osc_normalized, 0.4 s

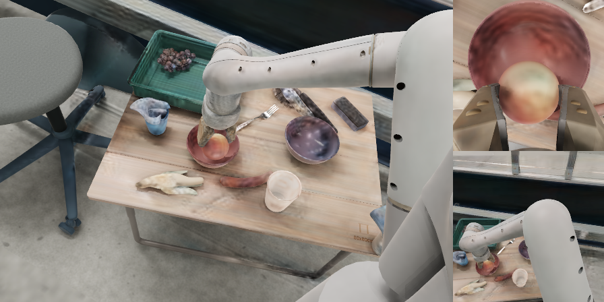R 494 208 88, -1 -1 -100, 40 -92 1, 69. Camera -64 182 859, 57 -1 -82, 16 -98 12

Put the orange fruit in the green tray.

[0.005, 0.006, 0.085, -0.001, 0.001, 0.001, 0.62]
